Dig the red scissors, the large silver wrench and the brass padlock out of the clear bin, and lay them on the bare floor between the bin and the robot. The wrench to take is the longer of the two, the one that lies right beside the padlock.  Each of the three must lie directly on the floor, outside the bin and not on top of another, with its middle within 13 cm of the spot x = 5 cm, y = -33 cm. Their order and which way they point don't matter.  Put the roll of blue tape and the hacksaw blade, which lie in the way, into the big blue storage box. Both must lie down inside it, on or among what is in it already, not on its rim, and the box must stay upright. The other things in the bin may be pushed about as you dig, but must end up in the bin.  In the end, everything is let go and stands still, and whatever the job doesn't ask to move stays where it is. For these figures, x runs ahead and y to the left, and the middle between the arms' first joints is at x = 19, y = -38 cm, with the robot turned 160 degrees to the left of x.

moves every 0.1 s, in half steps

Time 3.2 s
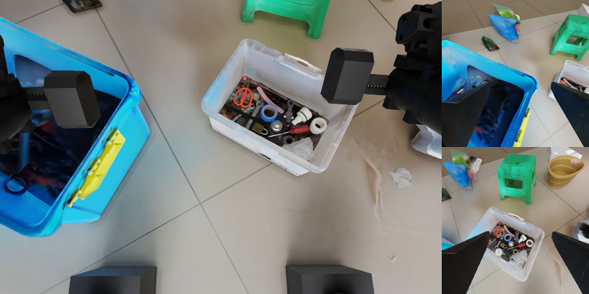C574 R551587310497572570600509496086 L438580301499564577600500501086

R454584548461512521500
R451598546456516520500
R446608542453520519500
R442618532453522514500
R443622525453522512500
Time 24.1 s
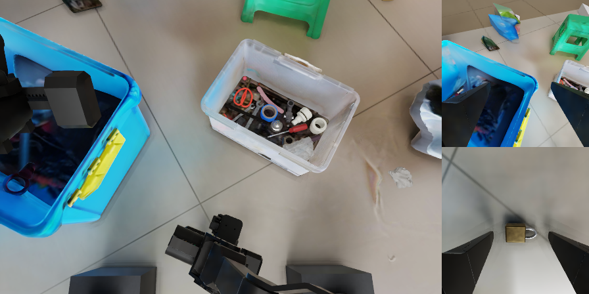C574 R496684240496600505593505464075 L438580301499564577600500501086

hold
hold
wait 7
R499492505
R496474516500494504500
R492446530502488508500
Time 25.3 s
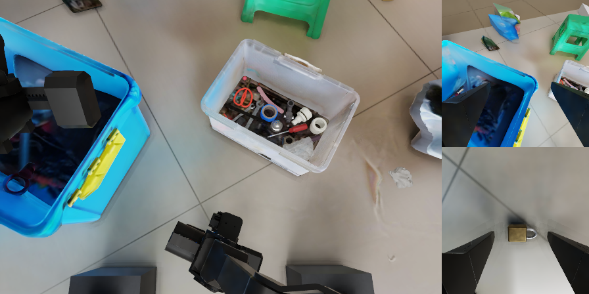C574 R495680242494600505594507467073 L438580301499564577600500501086

R494420545504484511500
R502400555505482513500
R513386557508480514500
R526378552511478514500
R538376545515476514500
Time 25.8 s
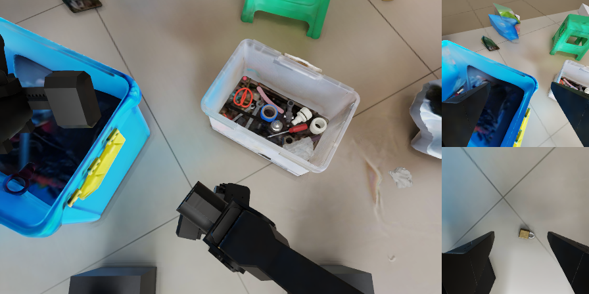C574 R498654255482598509597519484073 L438580301499564577600500501086

R549382536517478513500
R551394523518480510500
R549414512516484507500
R540436504512488504500
R526462501507492503500
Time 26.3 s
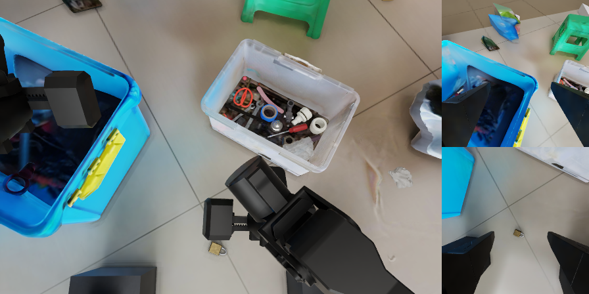C574 R509632259473595517596527501073 L438580301499564577600500501086

R511484498
R501496502
hold
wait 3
R498500508503500501500
R490498529507496500500
